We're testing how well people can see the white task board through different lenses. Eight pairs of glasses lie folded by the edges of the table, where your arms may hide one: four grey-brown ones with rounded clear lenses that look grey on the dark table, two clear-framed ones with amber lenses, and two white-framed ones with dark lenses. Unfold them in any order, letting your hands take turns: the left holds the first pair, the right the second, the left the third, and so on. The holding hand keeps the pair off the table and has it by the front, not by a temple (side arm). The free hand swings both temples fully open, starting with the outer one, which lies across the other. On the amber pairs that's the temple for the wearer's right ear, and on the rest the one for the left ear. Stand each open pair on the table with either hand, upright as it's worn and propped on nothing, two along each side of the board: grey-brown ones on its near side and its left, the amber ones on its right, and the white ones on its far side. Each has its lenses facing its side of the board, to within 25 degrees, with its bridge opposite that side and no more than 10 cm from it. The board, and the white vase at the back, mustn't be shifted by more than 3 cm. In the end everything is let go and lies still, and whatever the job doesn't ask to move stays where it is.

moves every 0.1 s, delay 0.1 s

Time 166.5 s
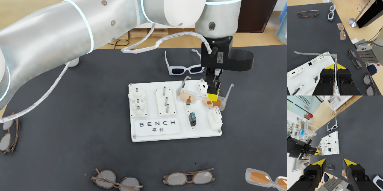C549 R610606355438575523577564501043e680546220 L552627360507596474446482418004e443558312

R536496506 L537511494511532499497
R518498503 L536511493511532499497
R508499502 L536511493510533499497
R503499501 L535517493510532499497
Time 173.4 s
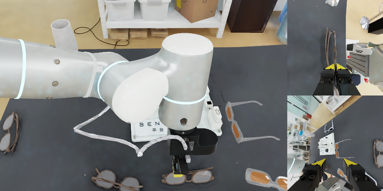C549 R616604356437574522576565497043e680547219 L523654317501596472503472404003e412542304

R457492496489502509500 L496458513488487495498
R452490497488503511500 L493462517481480493498
R449490497487503511500 L487471523478476492498
R449491497487503511500 L485475523476476492498
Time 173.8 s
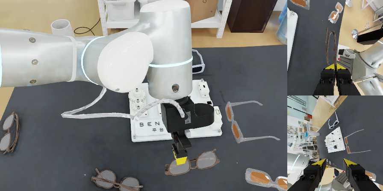C549 R598601354427567514565574482043e678543225 L523638320515588454518452414003e404541302

R449491497487502511500 L485476521475476492498
R449492496487503511500 L486476521475475492498
R450491497487503511500 L485476519475476492498
R449492496487503511500 L485477518476477492498
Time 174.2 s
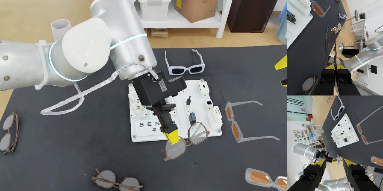C549 R578597353417555506550579465043e673537234 L519626328543564437536423447003e390548302

R449492497486503511500 L486477517476477492498
R449492496486503511500 L486476515475477492498
R450493497487503511500 L485476514475477492498
R450493497487503511500 L485476513475477492498
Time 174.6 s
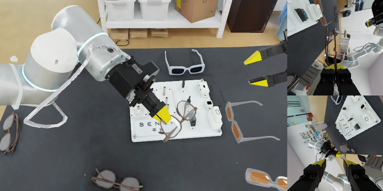C549 R557592351408540501534578447043e665530243 L515616336570535438537408490003e377552298

R450494497487503510500 L486475512475477492498
R450494498487503510500 L487475510475478492498
R453497497490502507500 L488474509475478492498
R457501498493501504500 L489474508475479492498
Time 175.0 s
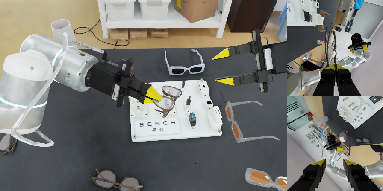C549 R538589350403524499518571432043e655524251 L510606345591507460522409535003e366551290

R461503498496501503500 L490474505478481493498
R464505499498500502500 L492475504480482493498
R472505499 L495479501486487495498
R480505500 L499484497491492497498
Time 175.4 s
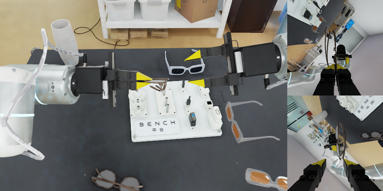C549 R523589349402520499515569429043e646520258 L505597351599489489499424565003e361546281

R491503501 L500490498496497498498
R497502501 L502494496
L501497499
hold
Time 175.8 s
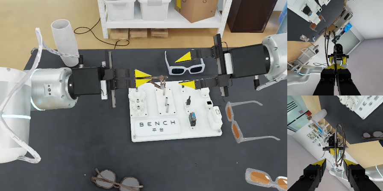C549 R519590349402520498515569429043e643519261 L505594350599487494494428569003e360543277

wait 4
R491496502499503499500
R481493504498505498500
R474494499
R475498498
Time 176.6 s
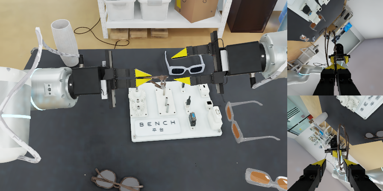C549 R516589351402521503512567427043e640518261 L505594350599486494494428569003e360543277

R482502500
R487502500
R493503494
R498505489
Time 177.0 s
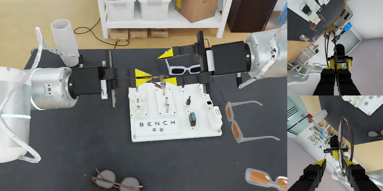C549 R509589351402522503513567427043e636516264 L505594350599486494494428569003e360543277

R497505482
R496504479
R493499475
R492496473
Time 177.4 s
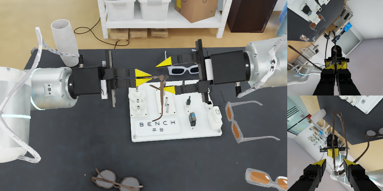C549 R508591346402522503512567427043e637516262 L505594350599486494494428569003e360543277

R506494482
R521494492
R531502512
R532510524 L500502501
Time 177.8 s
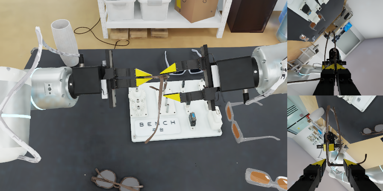C549 R513590341402522501514567427043e641518260 L505594350599486494494428569003e360543277

R528528543
R522539555
R515538552498503499500
R512530543498503499500
